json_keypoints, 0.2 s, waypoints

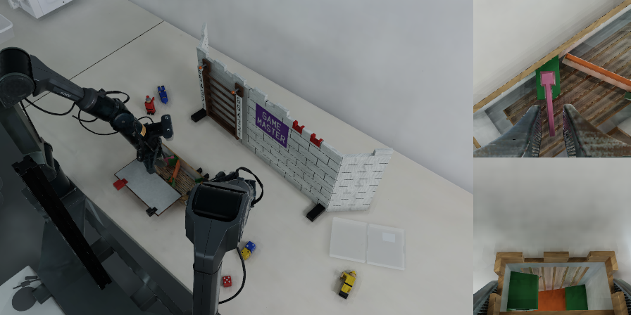R 261 4 31, -3 68 -73, -100 -4 0, 84. L 260 170 32, 29 -18 -94, -54 -84 0, 19. Camera -108 -512 1010, 43 43 -79, 70 -71 -1
{"right": {"points": [264.8, -77.7, 118.8, 313.3, 6.3, 30.9, 209.1, 2.2, 31.4]}, "left": {"points": [224.9, 192.1, 144.6, 249.5, 153.5, 32.0, 270.5, 186.4, 32.1]}}

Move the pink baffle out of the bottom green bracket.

{"right": {"points": [264.8, -77.7, 118.8, 292.8, 5.5, 31.0, 229.6, 3.0, 31.3]}, "left": {"points": [224.9, 192.2, 144.5, 254.6, 161.5, 31.9, 265.4, 178.3, 31.9]}}
